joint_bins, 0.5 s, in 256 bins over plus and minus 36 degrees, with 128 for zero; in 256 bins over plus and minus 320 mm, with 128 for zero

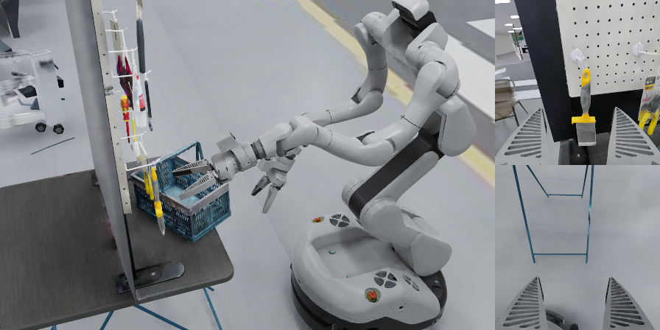R joints -67 1 1 -101 0 -54 0, 441 -229 -170, 51 1 -86, -2 -100 -2, 119. L joints 16 2 4 -88 2 50 -5, 864 194 324, 95 -8 -31, -10 -99 -7, 118. Base. Camera 1144 1530 1315, -29 -77 -56, -94 35 0

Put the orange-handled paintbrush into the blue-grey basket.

128 128 128 128 128 128 128 253 128 128 128 128 128 128 128 252 136 123 128
